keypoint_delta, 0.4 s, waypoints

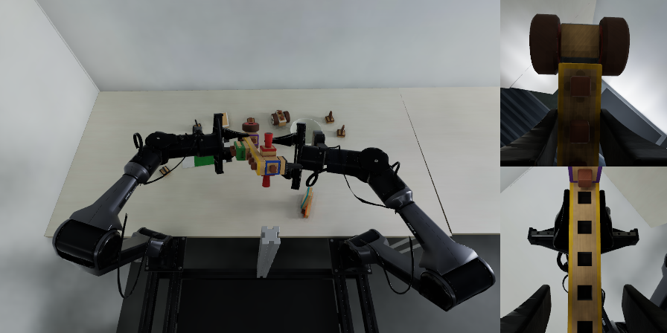R 48 558 345, -94 20 27, -3 75 -66, 55. L -24 614 416, 90 30 31, 3 -76 65, 31. Camera 934, 0 88 48, 100 0 0

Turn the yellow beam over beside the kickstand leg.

R461508511502504501501497507 L500500500499525479501478520
